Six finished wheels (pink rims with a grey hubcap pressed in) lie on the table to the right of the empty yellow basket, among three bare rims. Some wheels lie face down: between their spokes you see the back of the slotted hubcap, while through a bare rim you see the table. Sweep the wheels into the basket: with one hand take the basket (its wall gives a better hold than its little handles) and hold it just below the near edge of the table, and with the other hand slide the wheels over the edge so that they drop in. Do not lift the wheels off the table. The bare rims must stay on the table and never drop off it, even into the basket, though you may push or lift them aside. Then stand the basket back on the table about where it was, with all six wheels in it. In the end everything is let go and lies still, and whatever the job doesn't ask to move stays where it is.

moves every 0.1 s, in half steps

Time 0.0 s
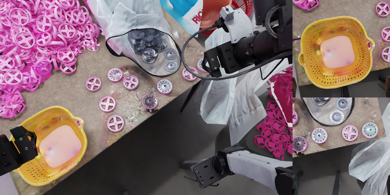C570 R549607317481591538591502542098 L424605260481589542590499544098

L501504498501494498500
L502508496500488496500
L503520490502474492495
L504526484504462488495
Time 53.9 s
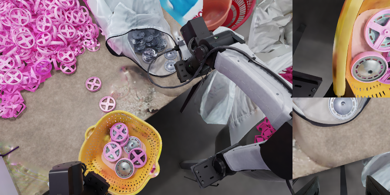C570 R535650328491597522594501534052 L466651237513596523550474582004

L450490521502448501498
L447488524504446502498
L445488528505446503498
L444488529505446503498
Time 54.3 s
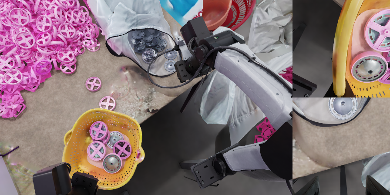C570 R535650328491597522594501534052 L460652237507597525529474592004

L443488531507446504498
L440488532507446504498
L438486533507446504498
L436486532506444505498
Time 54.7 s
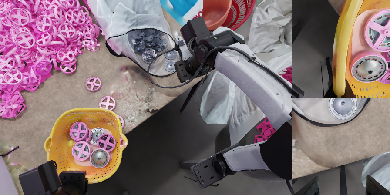C570 R535650328491597522594501534052 L451652239500597525500475597004

L435484534508444506498
L436484532508444506498
L437486530508444506498
L438484528507442508498
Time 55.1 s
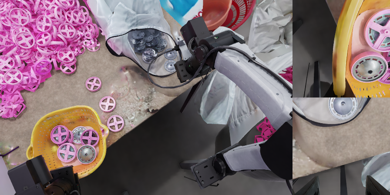C570 R535650328491597522594501534052 L444653241494597523475476594004

L448486527507444508498
L454488523505444507498
L452498522505454507498
L447508524504466509498
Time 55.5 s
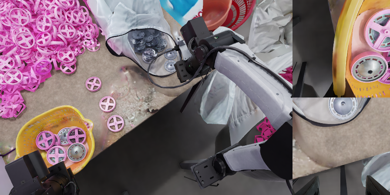C570 R535650328491597522594501534052 L439654242489597520454477586004

L452522522504478509498
L461534518504488509498
L474538511503492508498
L479532509502494505498
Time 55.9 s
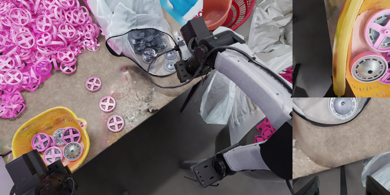C570 R535650328491597522594501534052 L436660243487597520449476583004

L482524513503496506498
L482522513503496506498
L486518509502496505534
L489512503498496504534
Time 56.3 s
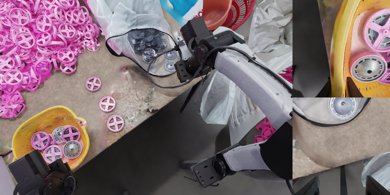C570 R535650328491597522594501534052 L434662245484596524449472581025

L491508500496496503522
L494510495495496502500
L497512492493496501500
L497512492491496500500
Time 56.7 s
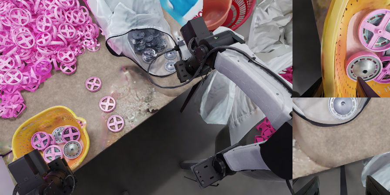C570 R535650328491597522594501534052 L434661246483595525450470581036

L499502488491496500500
L500490487491498500500
L502460483491498500508
L506428480493498501508
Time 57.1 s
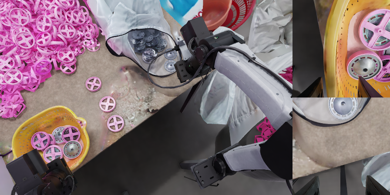C570 R535650328491597522594501534052 L434658246484595525450470581041

L507406479493496501509
L514406469489496499506
L516436465487496495505
L517462464485496494500
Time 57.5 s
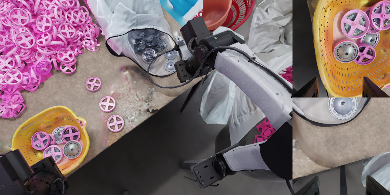C570 R535650328491597522594501534052 L434643246481594528450466580049

L513488466482496495500
L510498476486498497500
L505500482488498498500
L500500487491496500500
